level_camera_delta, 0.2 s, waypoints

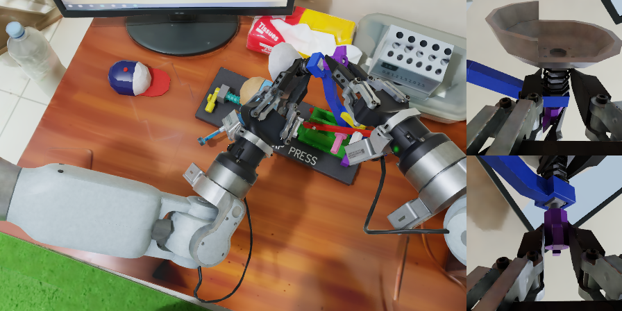R 144 552 319, -50 20 84, -78 -52 -34, 19. L 106 595 329, 56 -19 81, -66 -68 30, 24. Camera 842, 0 95 31, 100 0 0

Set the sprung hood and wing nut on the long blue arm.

R500501500500500500513 L500500500500500500476
